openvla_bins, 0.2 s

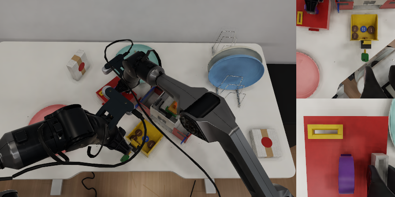R -81 -42 889, -20 28 94, 71 -62 34, 15. L -85 87 606, 18 19 97, 78 57 -25, 26. Camera 854, 2 -44 -90

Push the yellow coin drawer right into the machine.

128 126 125 128 128 128 0 128 128 128 128 128 128 68
